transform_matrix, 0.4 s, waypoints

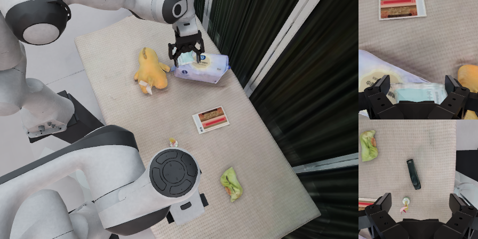R 333 -251 299, -1 1 -100, -100 3 1, 85. L 586 169 110, -9 -45 -89, -98 21 0, 81. Camera 332 -286 968, 13 27 -95, 90 -43 0
right matrix: -0.027 -1.000 -0.013 0.333 -1.000 0.026 0.015 -0.251 -0.014 0.014 -1.000 0.299; gripper: 0.085
left matrix: -0.185 -0.978 -0.095 0.586 -0.866 0.208 -0.454 0.169 0.464 -0.002 -0.886 0.110; gripper: 0.081

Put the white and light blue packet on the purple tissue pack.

left matrix: -0.147 -0.986 -0.077 0.603 -0.868 0.166 -0.467 0.164 0.474 -0.002 -0.881 0.100; gripper: 0.041
